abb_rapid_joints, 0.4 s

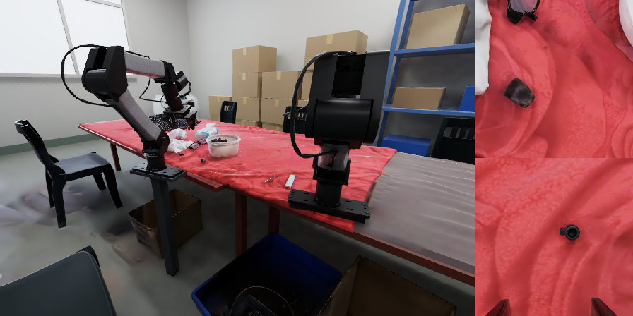R joints -2 33 36 -71 0 1, 131 -304 122, 36 -2 -93, -4 -100 0, 40. L joints 5 52 46 -62 0 0, 199 317 154, 39 3 -92, 8 -100 0, 96. Camera -543 -280 331, 86 38 -34, 41 -91 -1
T_ROB_R: MoveAbsJ [-1.7,33.4,35.8,-70.9,0.2,0.6], vmax, fine, tool0;
T_ROB_R: g_MoveTo 39.6;
T_ROB_L: MoveAbsJ [4.8,51.5,46.5,-61.8,-0.2,0.5], vmax, fine, tool0;
T_ROB_L: g_MoveTo 96.0;

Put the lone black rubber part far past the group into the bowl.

T_ROB_R: MoveAbsJ [-12.9,34.3,26.8,-61.2,-3.9,-9.7], vmax, fine, tool0;
T_ROB_R: g_MoveTo 41.1;
T_ROB_L: g_MoveTo 96.4;
